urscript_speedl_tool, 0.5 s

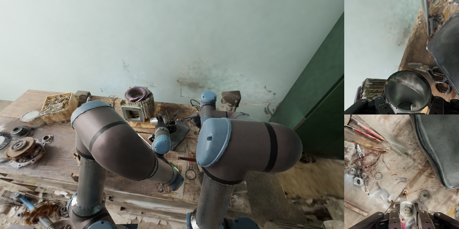R 194 828 620, 4 100 4, -52 -2 85, 26. L -69 761 653, -9 47 88, 26 86 -43, 66. Camera 905, 0 73 68, 100 0 0

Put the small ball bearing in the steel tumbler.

speedl(in_tool([0.199, 0.146, -0.085, -0.67, 0.90, 0.05]), a=5) # right
rq_move(255) # right
speedl(in_tool([0.000, 0.000, 0.000, 0.00, 0.00, 0.00]), a=5) # left
rq_move(178) # left
